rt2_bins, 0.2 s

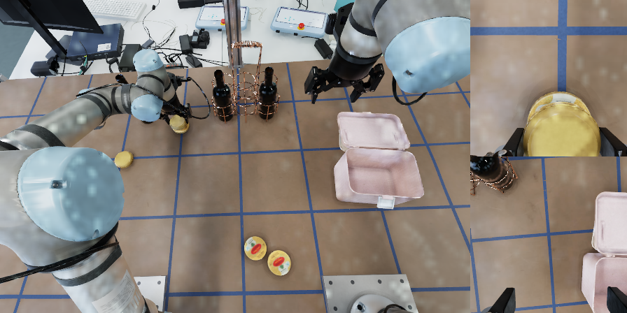R 525 -236 345, 6 -5 -100, -6 -100 5, 88. L 686 249 42, -1 0 -100, 1 -100 0, 72. Camera 183 -16 789, 41 4 -91, -2 -100 -5

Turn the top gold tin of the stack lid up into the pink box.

0 128 128 128 128 128 128 0 128 128 128 128 128 128 163
